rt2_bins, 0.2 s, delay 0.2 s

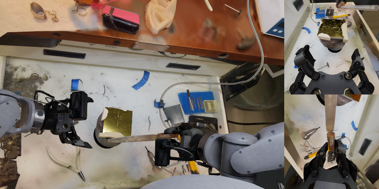R 265 -136 123, 36 26 -90, 92 5 39, 20. L 301 90 90, 1 -94 -34, -100 -1 0, 120. Camera 121 212 853, 33 -32 -89, -5 -94 33

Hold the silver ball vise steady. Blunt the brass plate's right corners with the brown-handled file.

0 128 128 128 128 128 128 255 128 133 131 128 128 128 0
